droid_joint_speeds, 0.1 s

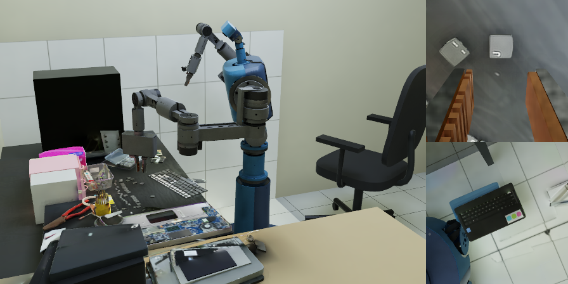R joints -123 8 115 -79 112 25, 324 -487 259, 36 7 -93, -6 -99 -9, 68. L joints -13 73 -71 -92 91 55, 485 234 67, 0 0 -100, -95 32 0, 20. Base. Camera 209 1979 819, -1 -94 -34, -100 1 0

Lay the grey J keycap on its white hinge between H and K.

[0.00, 0.00, 0.00, 0.00, 0.00, 0.00, 0.00, 0.09, 0.00, 0.00, 0.03, -0.01, 0.00, 0.72, 0.000, 0.000, 0.00]
